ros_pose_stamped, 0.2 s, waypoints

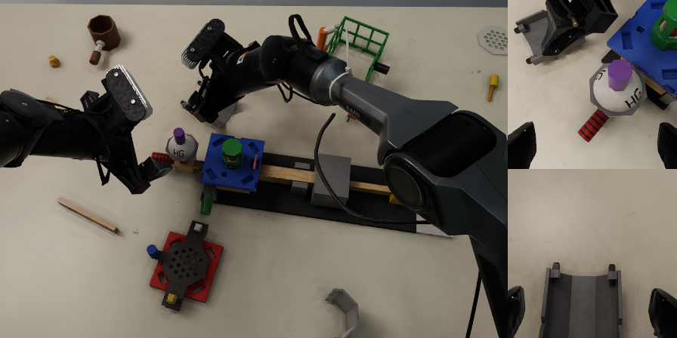R 471 88 62, 35 54 -76, 84 -54 1, 92. L 335 169 106, 36 -47 -80, -85 -52 -8, 89. Camera -4 23 705, 44 -2 -90, -1 -100 1
right_pose: {position: {x: 0.4709, y: 0.0881, z: 0.0625}, orientation: {x: -0.823, y: -0.453, z: -0.303, w: 0.162}}
right_gripper: {position: 0.0922}
left_pose: {position: {x: 0.3352, y: 0.1687, z: 0.1063}, orientation: {x: 0.823, y: -0.474, z: 0.288, w: 0.120}}
left_gripper: {position: 0.0891}

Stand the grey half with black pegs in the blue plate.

right_pose: {position: {x: 0.4738, y: 0.0942, z: 0.0367}, orientation: {x: -0.826, y: -0.448, z: -0.300, w: 0.165}}
right_gripper: {position: 0.0921}
left_gripper: {position: 0.0896}
